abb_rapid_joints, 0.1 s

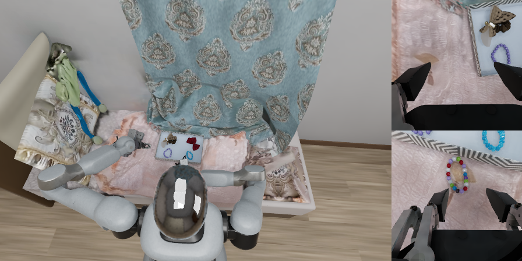R joints -9 69 -68 101 107 -8 71, 408 51 68, 47 11 -88, 23 -97 -1, 58. L joints -12 -22 69 -102 -100 31 -26, 534 324 167, 51 -10 -86, -19 -98 0, 94. Camera -117 -31 1390, 54 1 -84, 6 -100 3
T_ROB_R: MoveAbsJ [-9.3,68.9,-67.9,101.0,107.0,-8.5,70.8], vmax, fine, tool0;
T_ROB_R: g_MoveTo 58.4;
T_ROB_L: MoveAbsJ [-11.7,-21.5,68.5,-101.6,-99.8,30.9,-26.2], vmax, fine, tool0;
T_ROB_L: g_MoveTo 94.4;

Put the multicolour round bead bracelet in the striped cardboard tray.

T_ROB_R: MoveAbsJ [-10.1,69.7,-68.7,96.9,105.7,-8.4,67.5], vmax, fine, tool0;
T_ROB_R: g_MoveTo 28.1;
T_ROB_L: MoveAbsJ [-11.8,-21.5,68.5,-101.8,-99.8,31.0,-26.3], vmax, fine, tool0;
T_ROB_L: g_MoveTo 94.8;
